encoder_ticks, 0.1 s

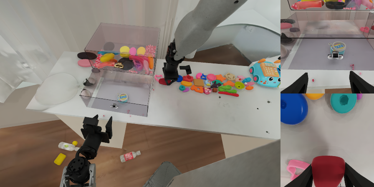R joints 47 -141 10 108 87 18 -14, 436 -455 49, 1 2 -100, -71 70 1, 44. L joints -1 26 -33 -117 18 25 16, 473 -57 103, 56 -79 -25, -81 -58 1, 61. Torso joints -468. Base. Head -45 55. Camera 186 4 651, 41 -39 -82, -70 -71 0
2579,447,2159,3276,3036,2248,1886,44,2035,2344,1678,715,2247,2329,2225,61,-468,0,0,2048,1538,2676

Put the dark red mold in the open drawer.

2509,448,2156,3339,2976,2299,1926,37,2035,2344,1678,715,2247,2329,2225,63,-468,0,0,2048,1539,2676
